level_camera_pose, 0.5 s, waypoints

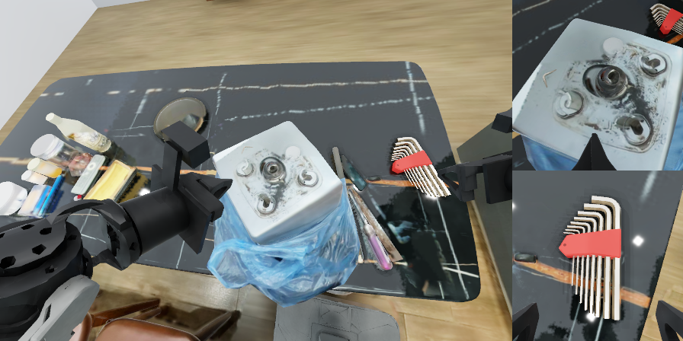R 345 426 178, -11 82 56, 98 0 19, 86. L -97 280 115, 47 67 57, 77 1 -64, 0. Camera 556, -16 89 44, 98 18 0
R586607294489582556598500519086 L476570279547567557577501436000

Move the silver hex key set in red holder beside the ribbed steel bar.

done
